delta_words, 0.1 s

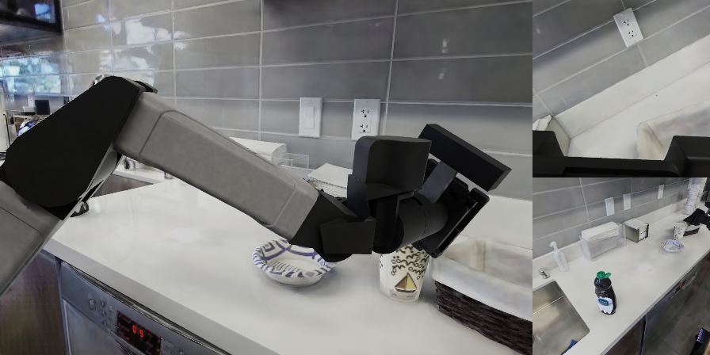R 254 171 476, 76 2 64, 57 44 -69, 33. Camera 304, 1 22 98, 100 -2 0

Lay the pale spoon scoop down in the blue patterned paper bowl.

R right 2 down 7 near 3 cw 1 tipleft 2 open 1
